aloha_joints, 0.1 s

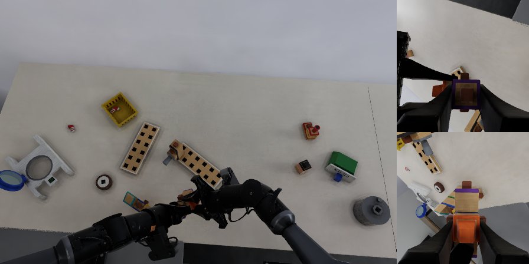R joints 35 84 -46 58 44 35, 190 -14 165, 3 72 -70, -65 -51 -55, 32. L joints -58 72 -40 1 26 105, 164 19 172, 30 -50 -81, -16 81 -56, 31. Camera 71 -36 966, 39 2 -92, 6 -100 0
[-1.020, 1.262, -0.702, 0.018, 0.455, 1.833, 0.31, 0.617, 1.470, -0.809, 1.019, 0.767, 0.608, 0.32]

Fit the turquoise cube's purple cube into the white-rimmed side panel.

[-1.016, 1.267, -0.700, 0.012, 0.455, 1.842, 0.00, 0.621, 1.468, -0.808, 1.021, 0.759, 0.616, 0.45]
